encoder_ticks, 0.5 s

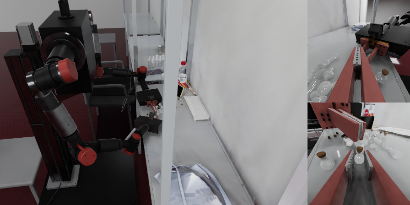R joints 108 -85 -126 -54 113 34 -109, 391 -4 16, 45 85 -27, 88 -47 0, 16. L joints -93 -113 86 -77 -56 77 97, 391 12 53, 17 -96 -22, -98 -17 0, 0. Camera 218 -1068 844, 13 82 -56, 99 -15 0
3274,1085,618,1436,3334,2435,804,16,986,767,3028,1167,1411,2922,3150,0

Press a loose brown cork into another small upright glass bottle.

3274,1085,618,1436,3334,2435,804,8,984,769,3023,1198,1401,2905,3182,0
